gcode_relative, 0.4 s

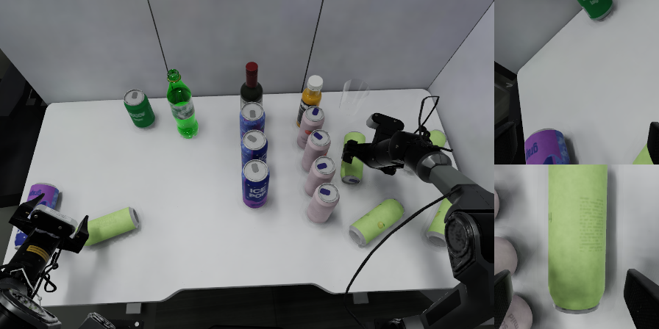R 409 -285 92, 38 11 -92, -24 -95 -22, 80. L 268 419 144, 87 2 -50, -32 -75 -58, 95. Camera -3 11 870, 46 -1 -89, -2 -100 0

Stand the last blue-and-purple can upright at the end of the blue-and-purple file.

T1 G91 G1 X0.0 Y0.0 Z0.0 A0.0 B0.0 C0.0 S80.2
T2 G91 G1 X-19.8 Y52.1 Z-14.9 A-12.3 B1.5 C8.1 S95.7
